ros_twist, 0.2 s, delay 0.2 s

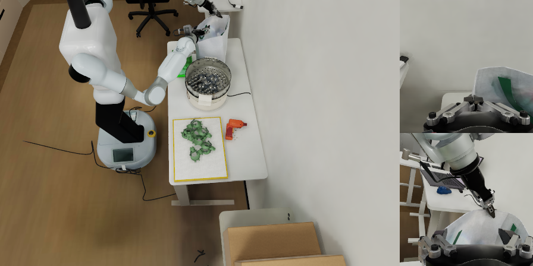R 594 308 337, 41 87 -26, 90 -35 25, 87. L 730 433 301, 73 1 -68, -1 -100 -3, 3. Camera 469 -1011 1415, 4 45 -89, 100 -8 0

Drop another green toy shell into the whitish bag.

right_twist: {linear: {x: -0.015, y: -0.137, z: 0.017}, angular: {x: 0.00, y: 0.04, z: 0.01}}
right_gripper: {position: 0.074}
left_twist: {linear: {x: 0.000, y: 0.000, z: 0.000}, angular: {x: 0.00, y: 0.00, z: 0.00}}
left_gripper: {position: 0.000}
